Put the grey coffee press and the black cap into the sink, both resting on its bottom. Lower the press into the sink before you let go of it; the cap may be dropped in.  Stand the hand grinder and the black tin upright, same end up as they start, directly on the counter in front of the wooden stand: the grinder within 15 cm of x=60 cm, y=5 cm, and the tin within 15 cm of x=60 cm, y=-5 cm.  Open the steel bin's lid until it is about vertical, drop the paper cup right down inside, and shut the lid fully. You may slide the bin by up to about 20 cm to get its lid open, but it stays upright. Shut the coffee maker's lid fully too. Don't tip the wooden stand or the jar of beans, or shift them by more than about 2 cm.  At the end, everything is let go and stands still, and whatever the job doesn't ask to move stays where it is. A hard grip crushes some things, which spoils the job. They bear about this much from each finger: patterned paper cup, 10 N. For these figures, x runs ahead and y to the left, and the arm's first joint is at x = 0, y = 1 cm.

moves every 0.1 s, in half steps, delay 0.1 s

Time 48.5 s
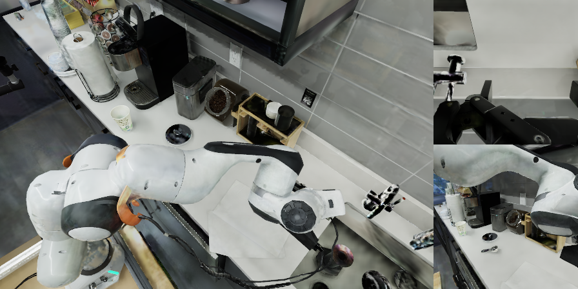C554 R580694337546576547429499570088e438613307

R468472553496504502500
R467470563
R475476548
R474474554
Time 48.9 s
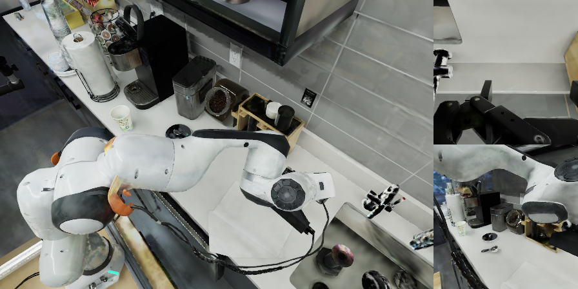C554 R574690348545576546429500571088e432609309

R472474555
R469470567498506502500
R476476552
R476474558
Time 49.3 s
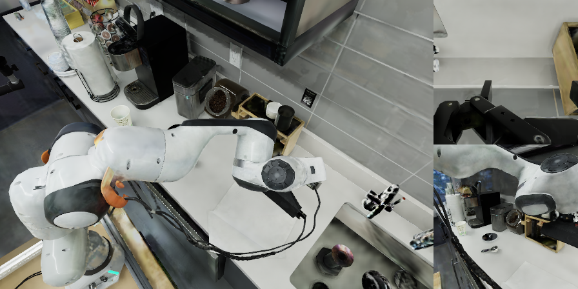C554 R569686358545577546430500571088e428607311

R475472560
R472470569
R478474554
R478474558500504500500
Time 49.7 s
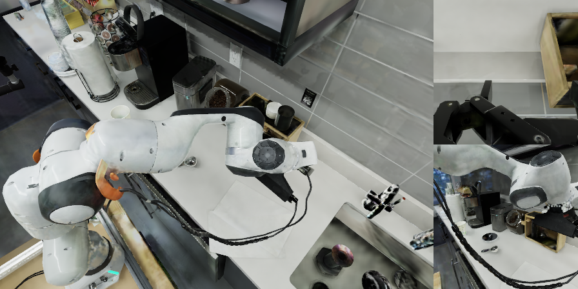C554 R565682367545577545430499571088e425606312

R475472560
R472470569498506500500
R480476556
R479474560
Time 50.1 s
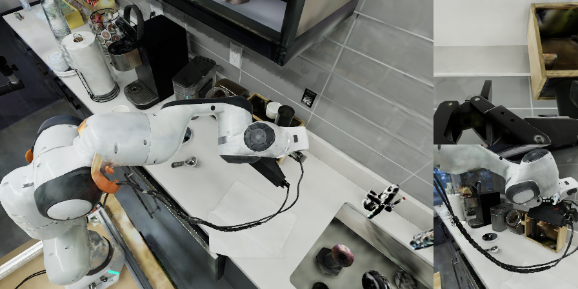C554 R560679377546577545431499572088e422605313

R477472562
R477470566500506498500
R482474554
R484478551
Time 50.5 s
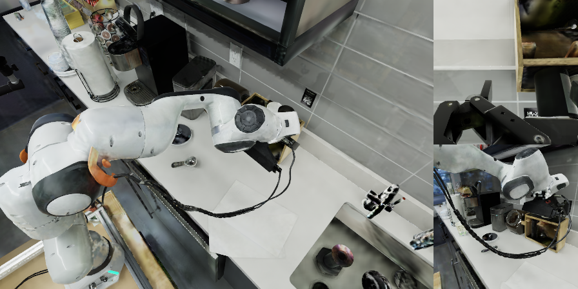C554 R555675387546577544431500573088e420604314

R489480541
R492482535
R494482534
R497484528
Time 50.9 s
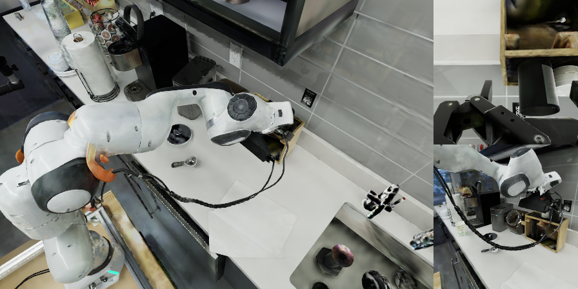C554 R552673394547576544432500573088e419604315

R501484524
R504486523
R506486521
R506486523
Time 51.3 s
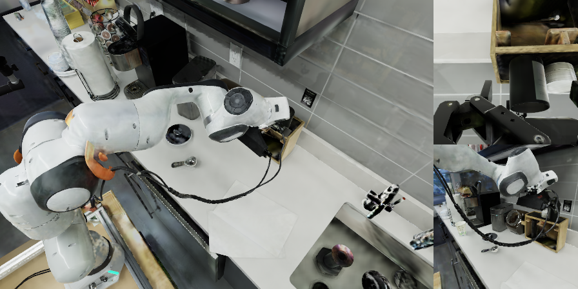C554 R550672397547576544432500573088e418604316

R506484523
R508486519
R511488513
R515490510
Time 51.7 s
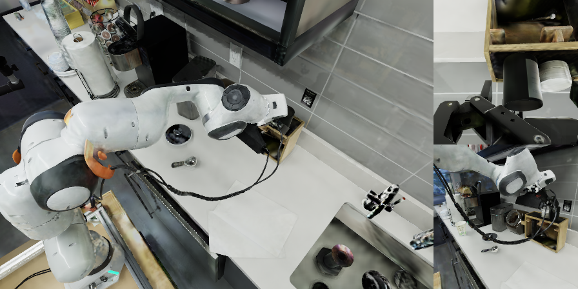C554 R549671399547577544432500573088e418604316

R515490508
R515490508
R515490508
R515492508
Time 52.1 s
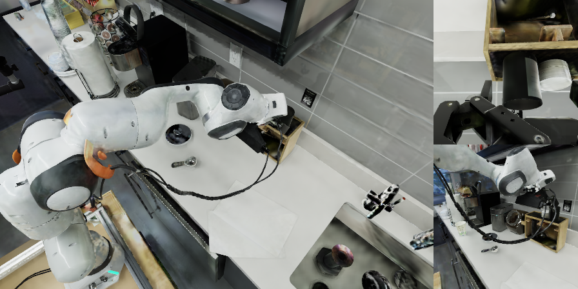C554 R549670399547576544432500573088e418604316

R513498505
R510504505
R508506503
R504506502
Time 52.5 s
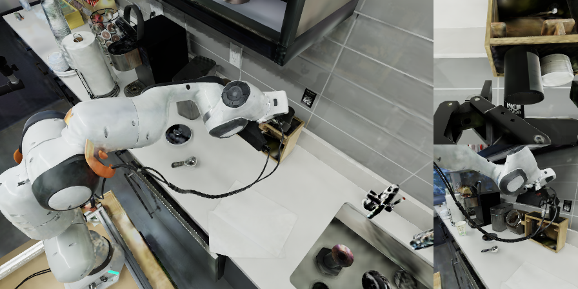C554 R550669400548576544433500574088e418604316

hold
hold
hold
R498498498
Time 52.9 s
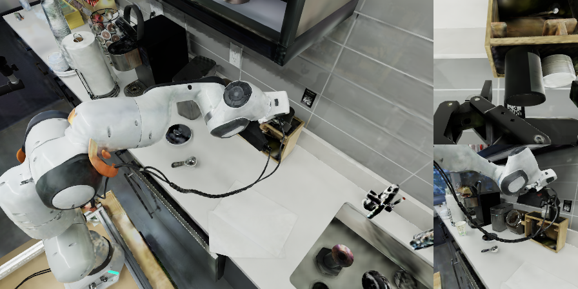C554 R551670400548576544433500574088e419605317

R496500498
R496500498
R498500498
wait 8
R518504518
R540508541
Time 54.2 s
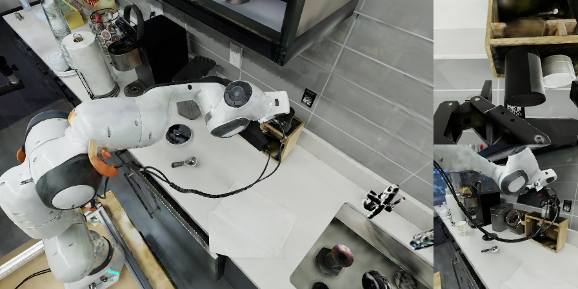C554 R551670400548576543433500574088e420605317

R554512554
R564530561
R562542559
R549538548
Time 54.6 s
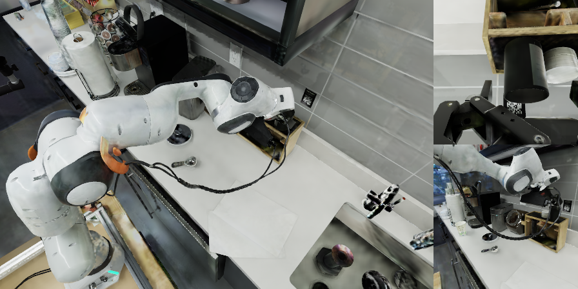C554 R556671405547577543432500574088e424608320

R542538541
R534532536
R529524531
R521516526
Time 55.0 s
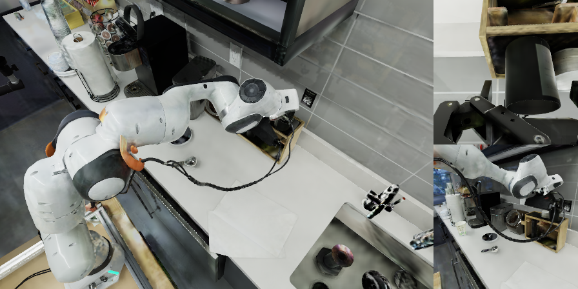C554 R561676409547577543432500574088e429612324

R516508520
R512504517
R508502515
R506504515500502498460
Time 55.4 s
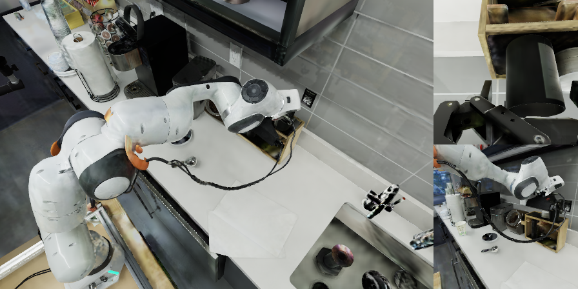C554 R562677410547577543432500574088e431613325

R507506513500502498460
R507506513500502498460
R505504509500502498460
R506500505500502498460
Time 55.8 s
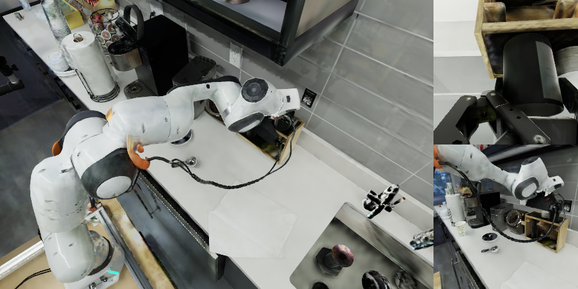C554 R562678411547577543433500574063e432614326

R504500500500502498460
R502500498500500500460
R502500496500500500460
hold
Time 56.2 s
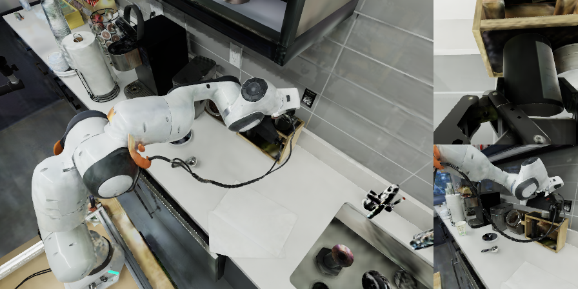C554 R563678412548577543433500574062e432614327

hold
hold
hold
R498478500
